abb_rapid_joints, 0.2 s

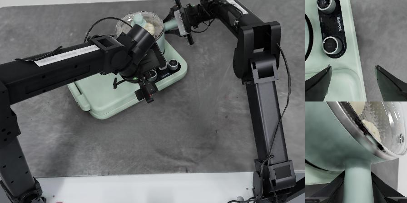R joints 9 143 130 -43 -53 -106, 559 -72 104, 18 80 -57, 68 31 66, 27. L joints -47 103 82 -42 -3 26, 312 -4 124, 34 -29 -90, -91 -36 -23, 56. Camera -158 -13 752, 54 -1 -84, -4 -100 -1
T_ROB_R: MoveAbsJ [9.1,143.2,130.2,-43.3,-52.9,-105.5], vmax, fine, tool0;
T_ROB_R: g_MoveTo 27.2;
T_ROB_L: MoveAbsJ [-46.6,102.9,81.9,-41.5,-2.6,26.1], vmax, fine, tool0;
T_ROB_L: g_MoveTo 56.1;

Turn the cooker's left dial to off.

T_ROB_R: MoveAbsJ [8.8,142.3,132.2,-44.0,-56.7,-105.3], vmax, fine, tool0;
T_ROB_R: g_MoveTo 0.0;
T_ROB_L: g_MoveTo 56.7;
